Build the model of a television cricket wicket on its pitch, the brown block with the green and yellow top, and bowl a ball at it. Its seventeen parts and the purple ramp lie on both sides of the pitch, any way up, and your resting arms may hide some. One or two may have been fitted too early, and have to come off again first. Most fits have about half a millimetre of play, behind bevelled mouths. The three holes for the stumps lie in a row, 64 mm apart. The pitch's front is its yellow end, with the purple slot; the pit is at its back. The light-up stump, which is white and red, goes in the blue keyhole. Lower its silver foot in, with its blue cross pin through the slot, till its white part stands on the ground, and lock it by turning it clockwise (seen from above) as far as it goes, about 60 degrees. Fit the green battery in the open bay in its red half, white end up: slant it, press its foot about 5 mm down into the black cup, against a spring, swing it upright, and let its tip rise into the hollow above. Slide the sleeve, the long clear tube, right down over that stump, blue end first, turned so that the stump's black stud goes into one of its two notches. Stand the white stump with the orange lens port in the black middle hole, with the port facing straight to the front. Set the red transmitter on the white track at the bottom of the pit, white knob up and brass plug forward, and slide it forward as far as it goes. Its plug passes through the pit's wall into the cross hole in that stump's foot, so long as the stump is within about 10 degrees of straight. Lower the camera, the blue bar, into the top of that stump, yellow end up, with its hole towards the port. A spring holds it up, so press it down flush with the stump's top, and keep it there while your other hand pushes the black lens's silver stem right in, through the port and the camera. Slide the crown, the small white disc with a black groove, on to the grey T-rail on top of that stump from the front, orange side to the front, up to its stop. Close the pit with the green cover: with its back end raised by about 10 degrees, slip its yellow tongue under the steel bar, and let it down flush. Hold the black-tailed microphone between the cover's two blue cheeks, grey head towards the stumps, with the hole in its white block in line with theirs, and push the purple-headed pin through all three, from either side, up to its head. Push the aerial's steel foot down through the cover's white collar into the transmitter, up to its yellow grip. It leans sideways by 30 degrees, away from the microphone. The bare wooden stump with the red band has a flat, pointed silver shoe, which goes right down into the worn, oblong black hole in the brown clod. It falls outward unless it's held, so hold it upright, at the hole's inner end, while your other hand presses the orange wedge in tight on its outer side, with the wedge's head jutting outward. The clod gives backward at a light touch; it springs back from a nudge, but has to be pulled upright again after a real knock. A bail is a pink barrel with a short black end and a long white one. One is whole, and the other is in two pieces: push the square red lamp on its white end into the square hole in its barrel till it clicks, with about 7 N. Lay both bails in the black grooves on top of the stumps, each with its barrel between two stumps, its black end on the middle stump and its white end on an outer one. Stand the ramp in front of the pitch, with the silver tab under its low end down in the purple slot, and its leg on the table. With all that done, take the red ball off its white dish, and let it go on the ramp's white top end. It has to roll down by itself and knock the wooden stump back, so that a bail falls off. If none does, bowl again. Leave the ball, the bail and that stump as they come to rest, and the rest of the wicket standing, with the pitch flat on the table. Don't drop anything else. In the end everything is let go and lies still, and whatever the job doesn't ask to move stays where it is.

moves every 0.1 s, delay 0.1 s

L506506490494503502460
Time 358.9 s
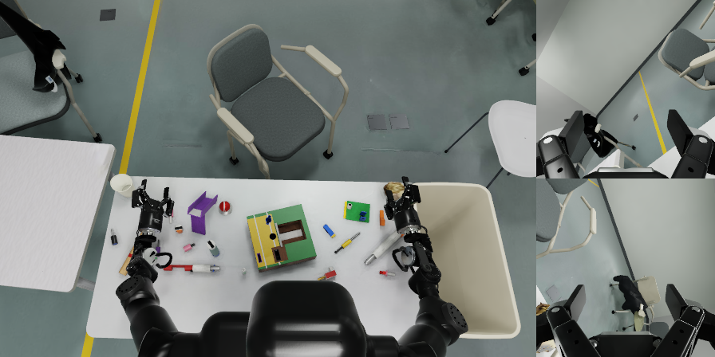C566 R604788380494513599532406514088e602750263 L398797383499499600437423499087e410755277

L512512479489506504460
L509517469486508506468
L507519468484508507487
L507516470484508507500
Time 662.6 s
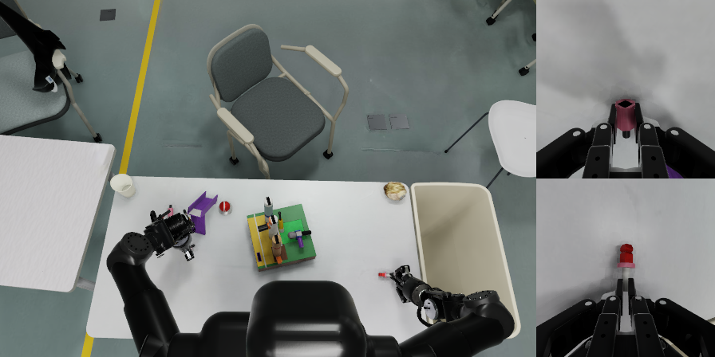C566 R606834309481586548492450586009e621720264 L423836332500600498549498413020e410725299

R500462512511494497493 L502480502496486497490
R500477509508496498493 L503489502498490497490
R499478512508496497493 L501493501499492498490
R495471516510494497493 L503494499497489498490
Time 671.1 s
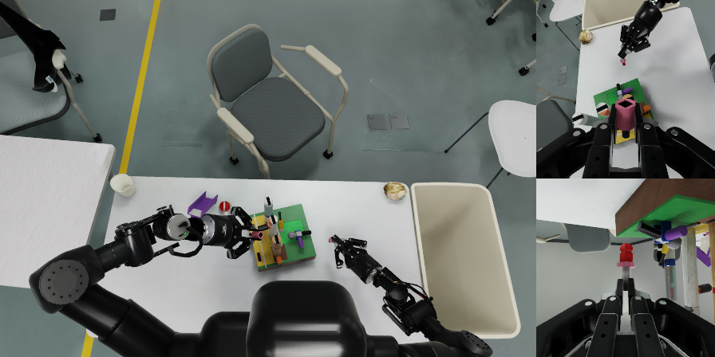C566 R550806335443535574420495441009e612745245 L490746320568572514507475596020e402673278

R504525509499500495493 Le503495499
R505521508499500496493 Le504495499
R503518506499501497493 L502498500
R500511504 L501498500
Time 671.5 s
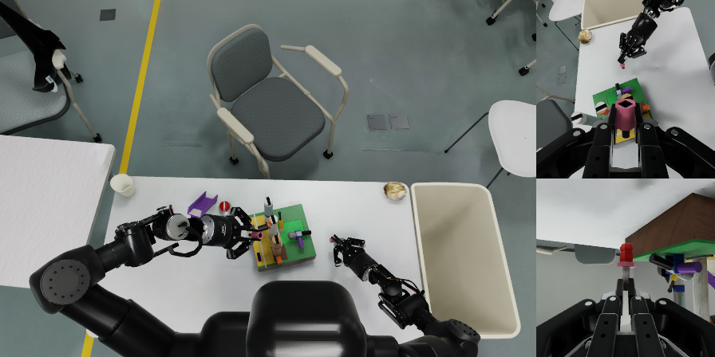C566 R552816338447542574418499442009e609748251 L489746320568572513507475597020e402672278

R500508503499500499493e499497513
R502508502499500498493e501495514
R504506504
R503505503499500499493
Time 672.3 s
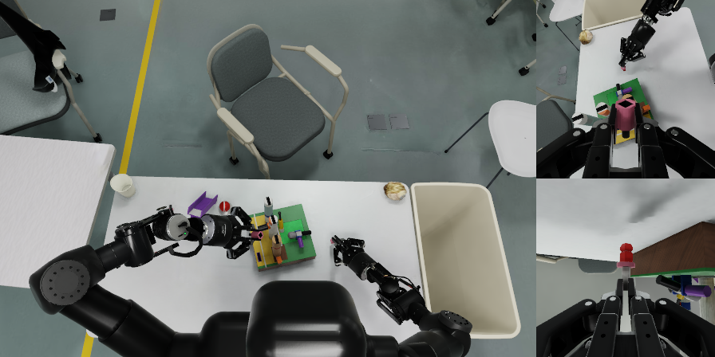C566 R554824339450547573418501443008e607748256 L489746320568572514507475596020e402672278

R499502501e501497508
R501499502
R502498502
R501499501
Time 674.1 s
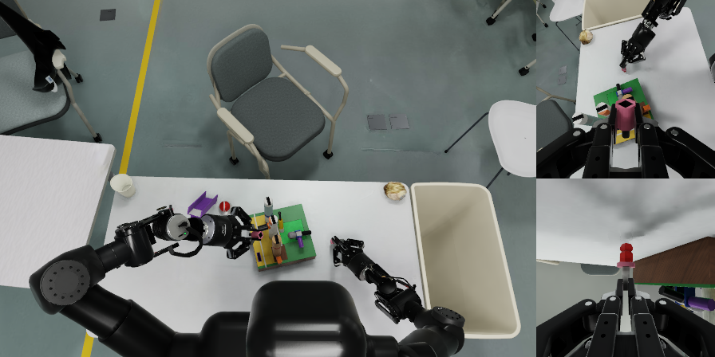C566 R555828340451546574417502444008e604750258 L489746320568572514507475596020e402672278

R498506499
R498503499
R498501500
R498501499
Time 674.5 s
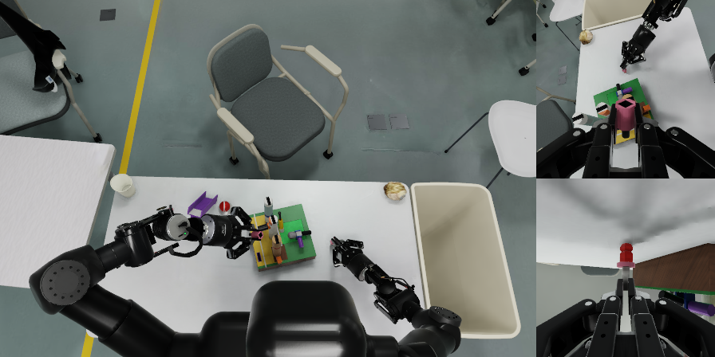C566 R555829340451546574417502444008e603751258 L489746320568572514507475596020e402672278

R498501499
R498501499
R498501499
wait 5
R501500500
hold
R501500501500500500514
R501500501500500500513
R501500501500500500510
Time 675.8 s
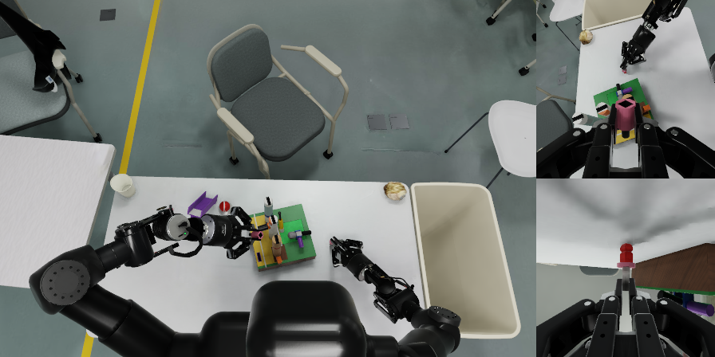C566 R554829340451546574418502443014e603751259 L489746320568572514507475596020e402672278

hold
hold
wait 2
R506493492
R512488482
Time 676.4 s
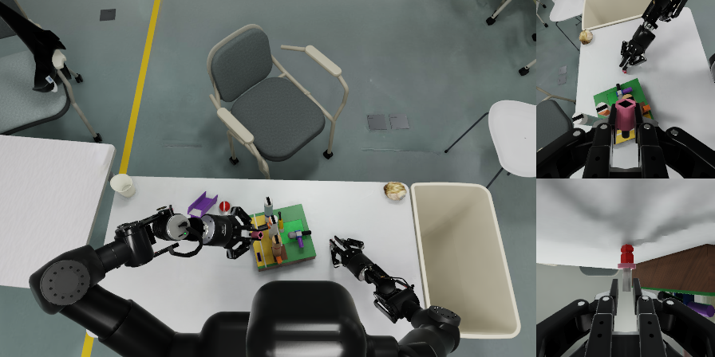C566 R554828339450545574418502443020e605750257 L489746320568572514507475596020e402672278

R517488478497500498500
R517488479495498496500
R510486485492496493505
R504487489488495490505
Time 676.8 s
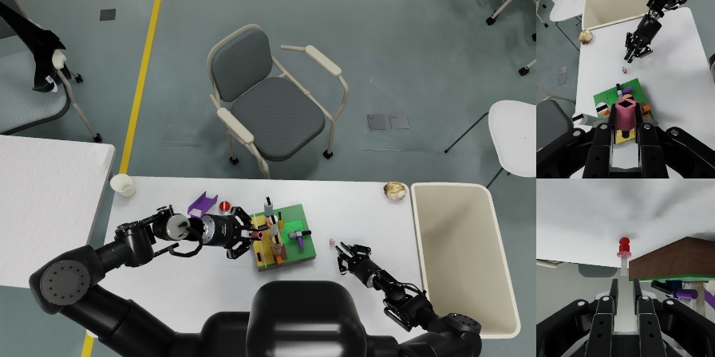C566 R559824331451552570419502441021e612743255 L489746320568572514507475596020e402672278

R496484498487494489500
R492485504488493489500e508476523
R489489510489494490500
R490495513491495491500
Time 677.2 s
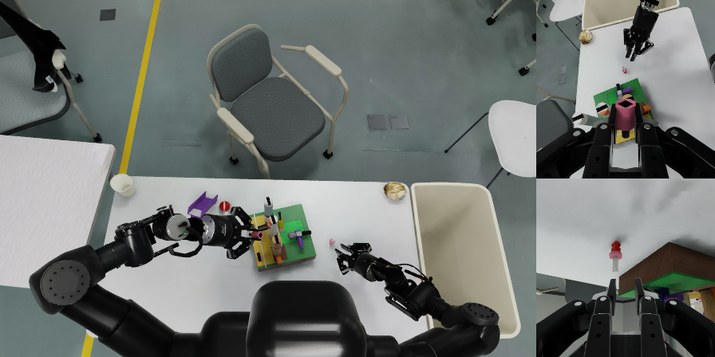C566 R557820330455572553424501435024e617734260 L489746320568572514507475596020e402672278

R489497512493496493500
R492501509495497495500
R495503508496498496500
R496504505495499496500
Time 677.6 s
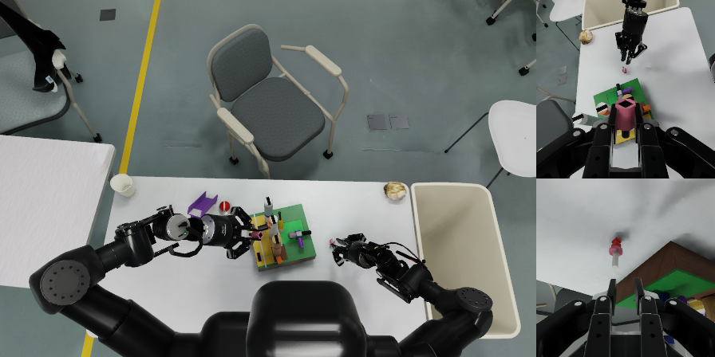C566 R554820334461582542428501431024e613733269 L489746320568572514507475596020e402672278

R495503505496498497500
R496504506496498497500
R498505505496498496500
R497502503498499498500
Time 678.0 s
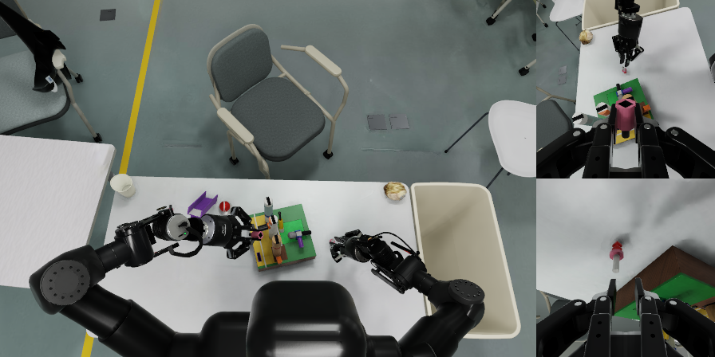C566 R553822335464586537429500429024e611733273 L489746320568572514507475596020e402672278

R498500501
hold
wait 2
R508506503
R513512505500501499500
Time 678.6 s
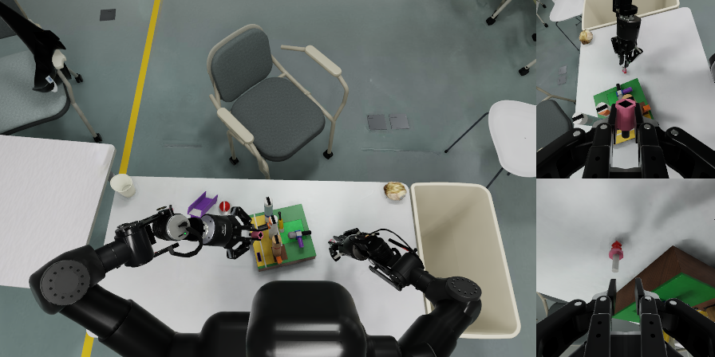C566 R553823336464586535430500429024e609734274 L489746320568572514507475596020e402672278

R511510504
R500509503
R496510503
R495510503
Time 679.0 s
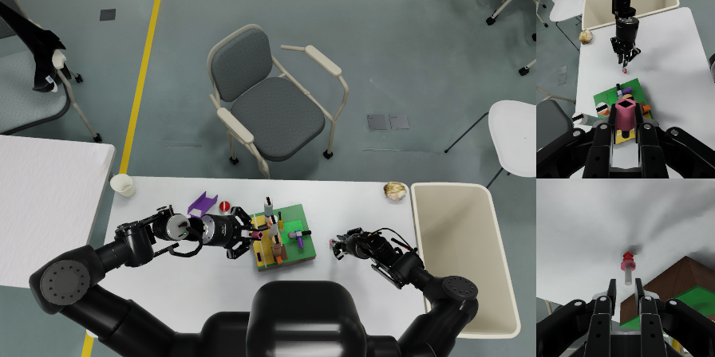C566 R556827338466587536429501430024e608735275 L489746320568572514507475596020e402672278

R496508503
R497505502
R496505502
R496506503
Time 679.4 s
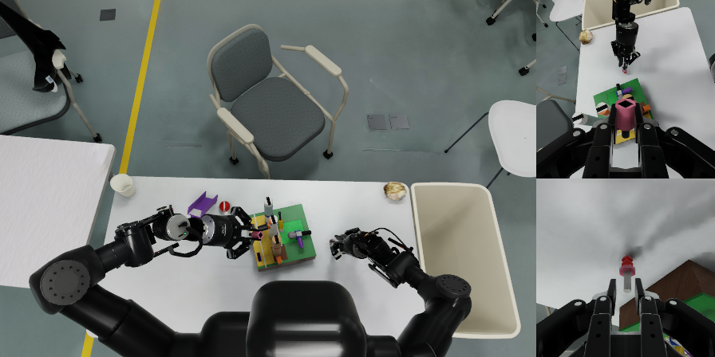C566 R555830339466587536429501430024e606737276 L489746320568572514507475596020e402672278

R496506503
R497504502
R498502501500500501476
R498501501500500501476
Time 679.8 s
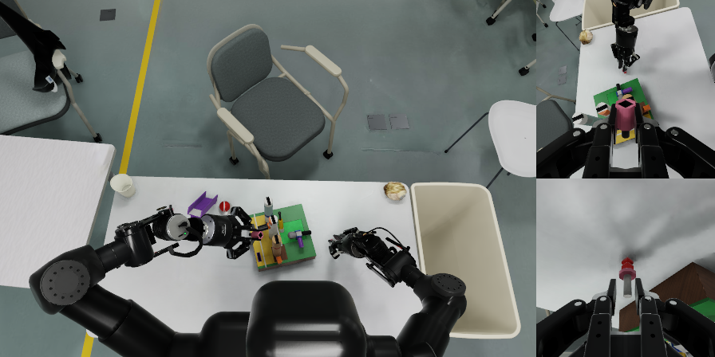C566 R554832340465587536429501430013e604738277 L489746320568572514507475596020e402672278

R499500501501500500488
R499500500501500500493
R499500500500500500493
R500500500500500500493
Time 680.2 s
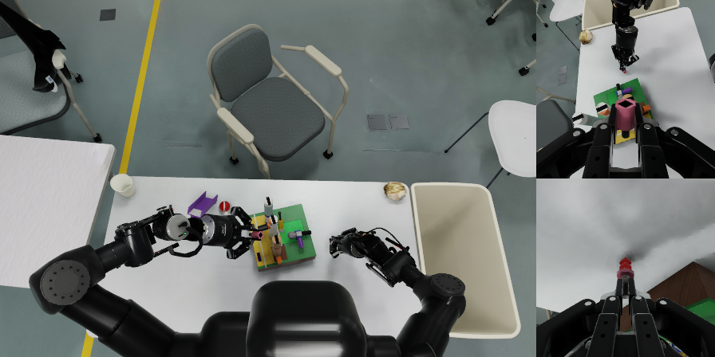C566 R554832340465587536429501430009e604738277 L489746320568572514507475596020e403671278

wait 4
R500489500 L514507501501500499490
R500478500 L527513501502500499490
R501479502 L524515496
R498475500503496503493 L524516496501502500490
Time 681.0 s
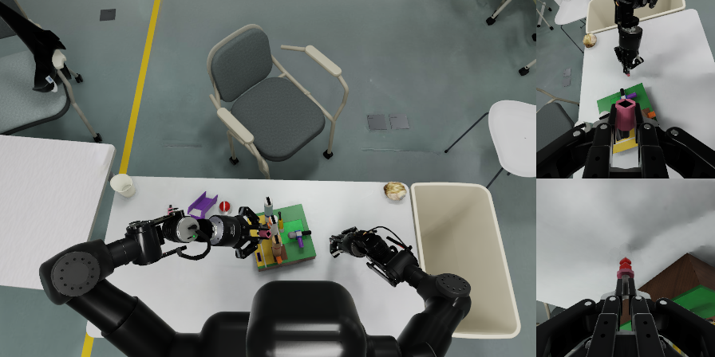C566 R554826340465587536429501430009e607735276 L497749321569571516507472596020e408671283

R494468498505492506493 L530516498503501499490
R498477500504495504493 L521513496
R497478499503495504493 L507507495
R490470495504493506493 L501502499
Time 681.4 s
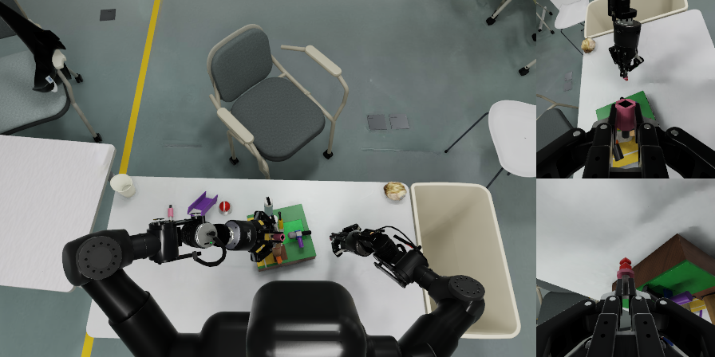C566 R552817338457583537435500424009e611731274 L504753320570570517507470595020e414672289

R489464496506492507493
R494477497504495504493
R495478496504495504493
R490470493504493506493
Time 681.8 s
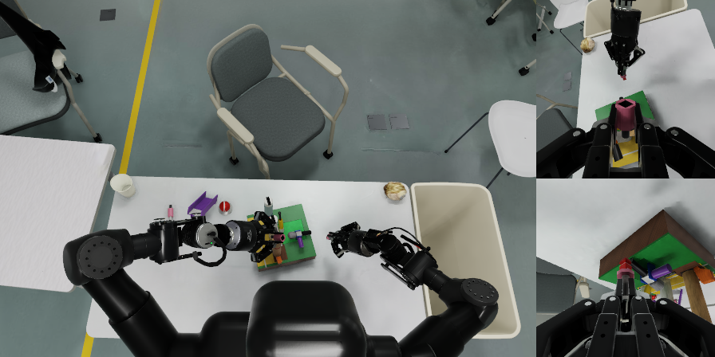C566 R547805336446576537443499418009e616725272 L505753320570570517507470595020e414672289

R489465493505492507493
R493476497504495504493
R494477495504495504493
R490470492505492507493
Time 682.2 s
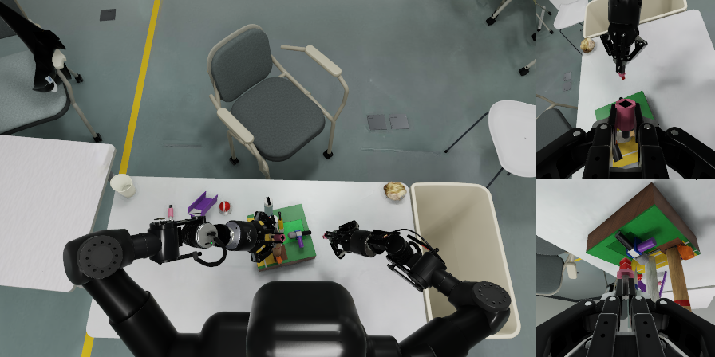C566 R543794333437569535451500413009e619721269 L505753320570570517507470595020e414672289

R490466492506491508493
R491466492507492508493
R491466491507492507493
R491467489506491507493
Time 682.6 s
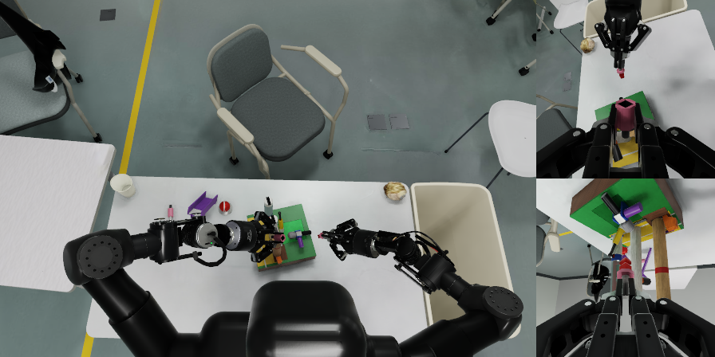C566 R538780329425558532462503408009e621717266 L505753320570570517507470595020e414672289

R494479494504495505493
R494479494504496504493
R490471491505493506493
R488466489506492507493
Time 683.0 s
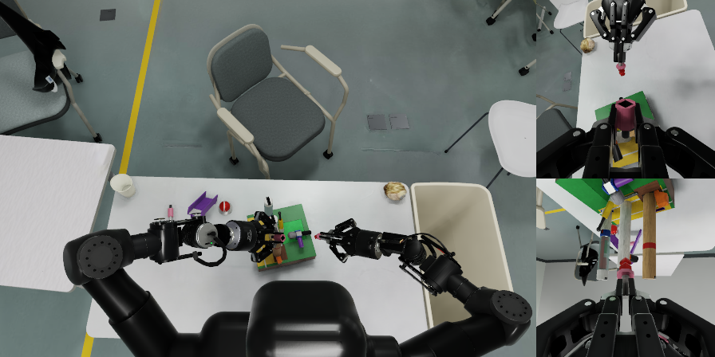C566 R535771326419551529469506405009e623714264 L505753320570570517507470595020e414672289

R492476494505495505493
R491477493504495505493
R487471491505494506493e501489501
R485467489507492507493e501488502
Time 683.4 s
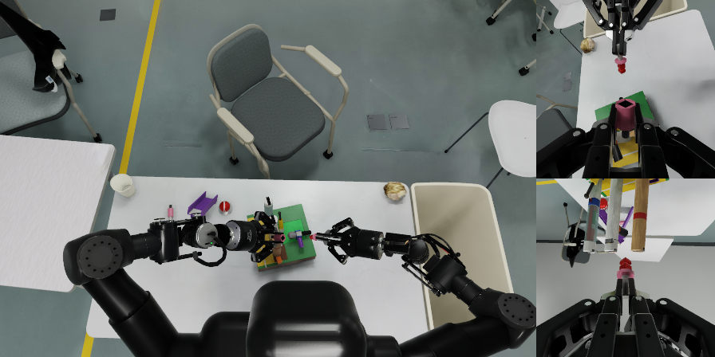C566 R531760323413542525477510403009e624711263 L505753320570570517507470595020e414672289

R490477493505495505493
R488479493504495504493
R485476492505495505493
R485476492505495505493
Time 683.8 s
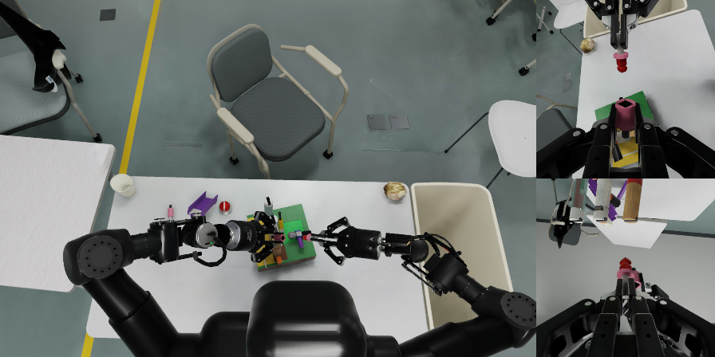C566 R525750320408534521484515403009e624708264 L505753320570570517507470595020e414672289

R487481494504496504493
R491486496503497503493
R490491497503497503493
R489494498504497504493
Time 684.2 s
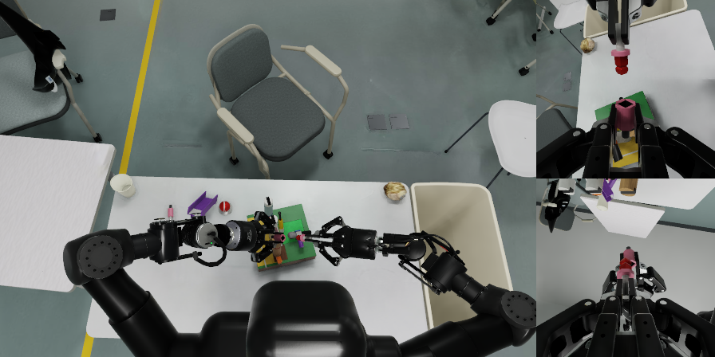C566 R521743318406528518488520403009e623708265 L505753320570570517507470595020e414672289

R490494498503497503493e496498509
R493496499502497502493e497496508
R494495500503498502493
R493497499502498502493
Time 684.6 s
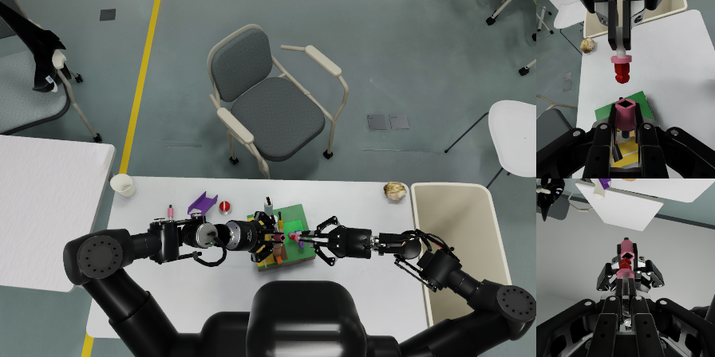C566 R517741317404524515491524403009e622709268 L505753320570570517507470595020e414672289

R493497498502498502493
R494497499502498502493
R496498499
R498499500
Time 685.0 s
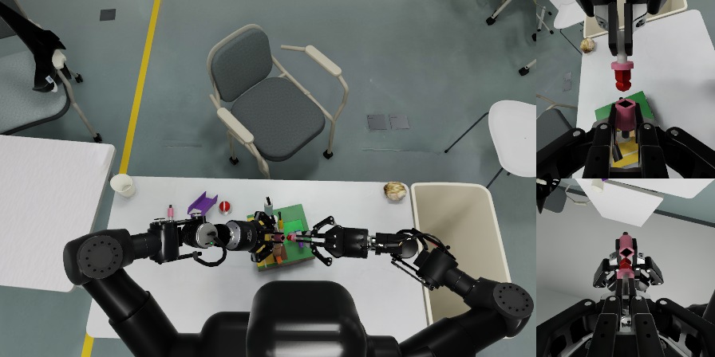C566 R515740316403521513492525404009e621709269 L505753320570570517507470595020e414672289

Re499495503
Re499495502
hold
hold
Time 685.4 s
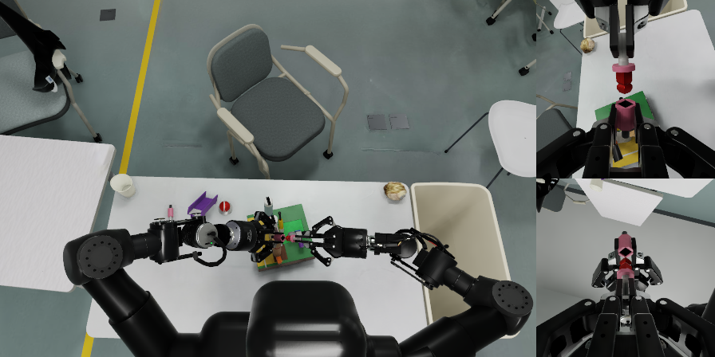C566 R514740316403521513493525404009e621709270 L505753320570570517507470595020e414672289

hold
R497502501498503501493
R494504501496506502493
R495505498496503502493
R496504498
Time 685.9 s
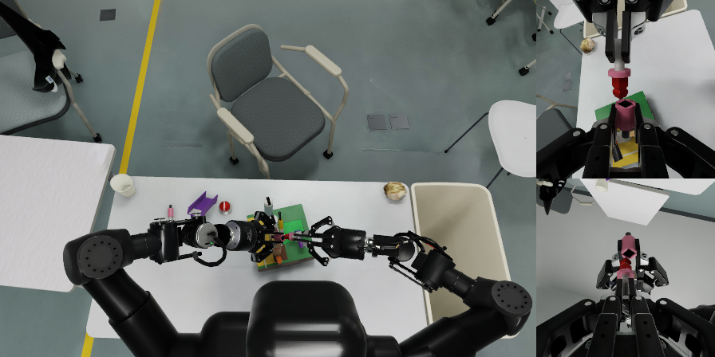C566 R513741317404520517487523403009e621710270 L505753320570570517507470595020e414672289

R496504500
R495505500
R495505501
R495505501
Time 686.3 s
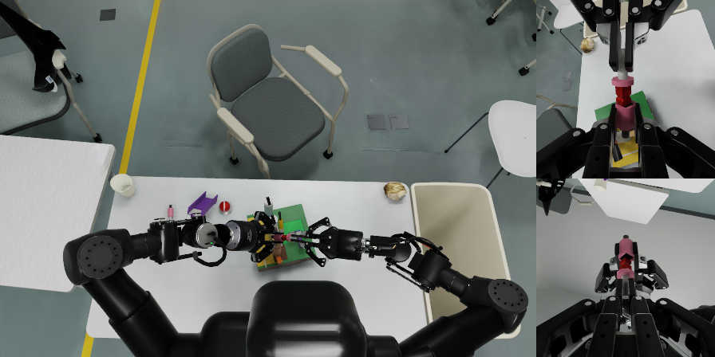C566 R512742317403519517487522403009e620711271 L504753320569570517507470595020e414672289

R495505500
R496504499 L502498498
R498503499 L503497498
R498502499 L504496497
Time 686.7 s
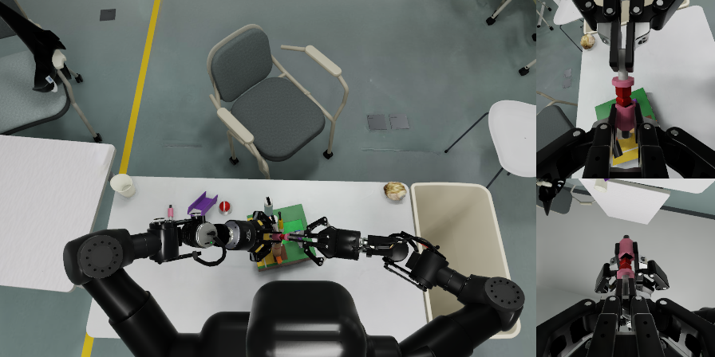C566 R511743318403519517487522403009e620712272 L503754321568571518506470595020e414672289

R498502499 L504496497
R499502498 L504496497
R499502498 L504496497
R499502498 L504496497
R499502498 L504496497
R499502499 L504496497
R499502499 L504496497
R499502498 L504496497
R499502498 L504496497
R499502499 L504496497
R499500497 L504496497
R498497495 L504496497
R500499495 L504496498
R501502495 L504496498
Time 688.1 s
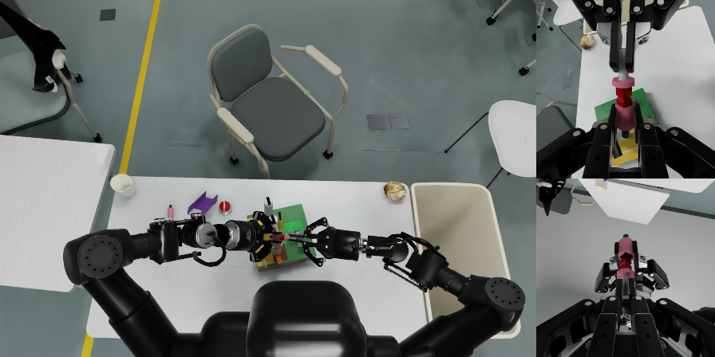C566 R511743317403519517487522403009e620712272 L504754321569571517507470595020e414672290

R503505498 L503497499
R504506500 L502497499
R503505503 L502497499
R501502505 L501498500
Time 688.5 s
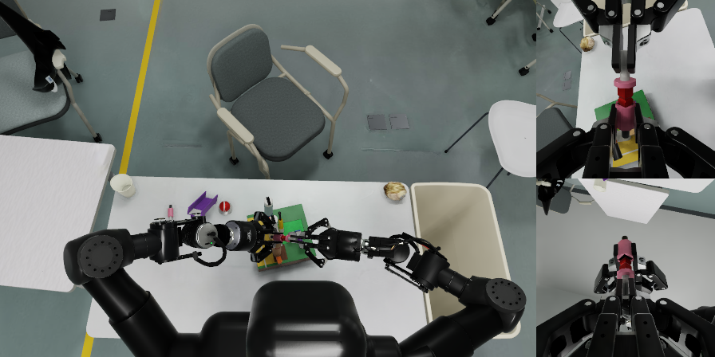C566 R512744317403519517487521403009e620712271 L505754320570570517507470595020e414672290

R498498504
R497496503
R497496500
R496496497 L500500498
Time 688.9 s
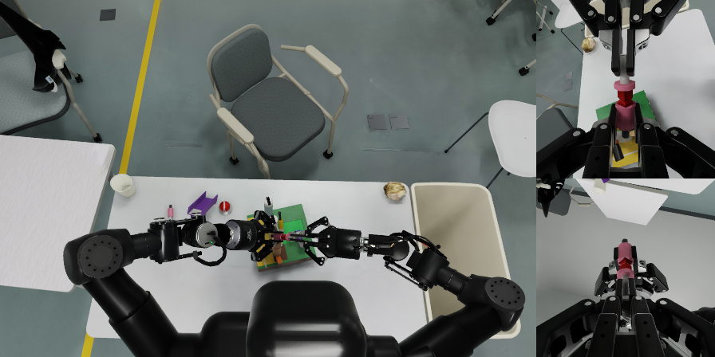C566 R511743318404520517487521403009e620712272 L504753321570570518507470595020e414672290

R496498497 L501500497
R497499497 L501500497
R497501498 L501499498
R497503500 L501499498
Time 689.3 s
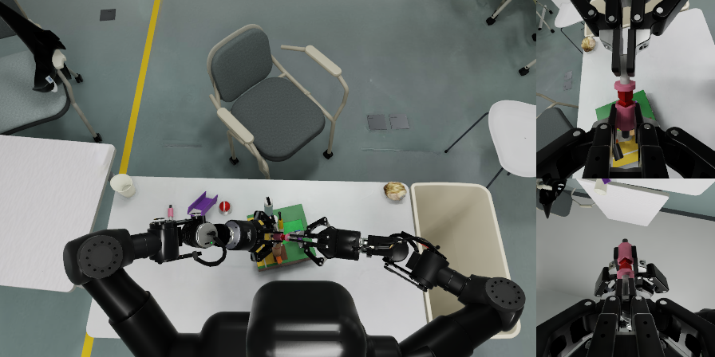C566 R511744318404520517487521403009e620712272 L504754321569570518507470595020e414672289

R497502500 L501499498
R498500499 L502498498
L503497498
L503497498
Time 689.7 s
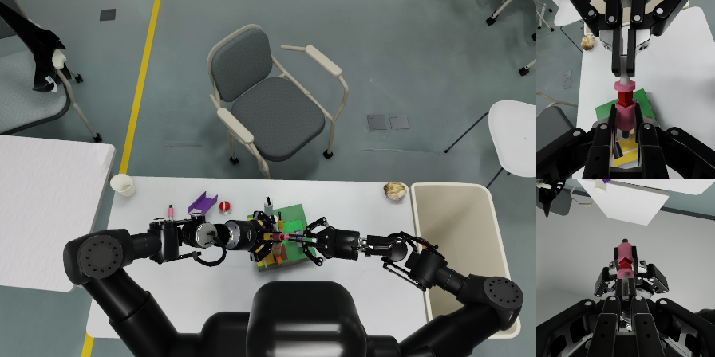C566 R510744318403520517487521403009e619713272 L504754321569570518507470595020e414672289

L503497498
L503497498
L503497498
L503497498
L503497498
L503497498
L503497498
L503497498
L502497498
R496502500 L502498498
R494504501 L502498498
R494505501 L503497498
R494504501 L504496498
R495505500 L503498498
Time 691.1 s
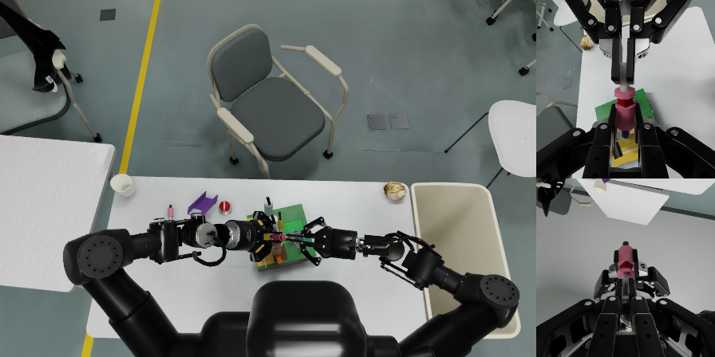C566 R509745318403519517487522403009e618714273 L504754321569571518507470595020e414672289

R494505500 L504496498
R494505500 L505495497501502498490
R494505500 L506494496501502497490
R499502498 L507493496500502497490
